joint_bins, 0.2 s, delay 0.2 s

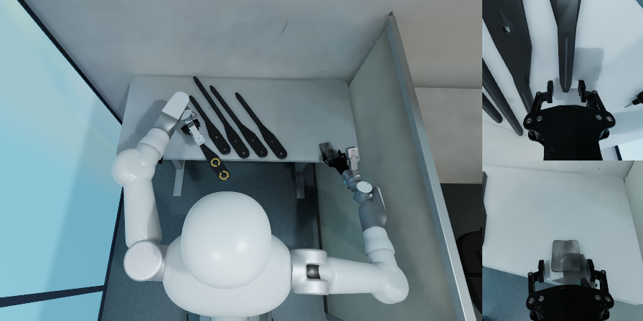R joints -3 69 -14 -84 63 7 16, 521 -452 45, 86 25 -45, 28 -96 0, 70. L joints -94 15 125 -35 -11 -37 -61, 612 224 47, 13 -4 -99, -58 81 -11, 40. Camera -4 -19 1202, 38 0 -93, 5 -100 2

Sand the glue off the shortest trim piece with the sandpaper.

141 117 120 141 119 127 130 254 133 126 129 132 130 128 132 127
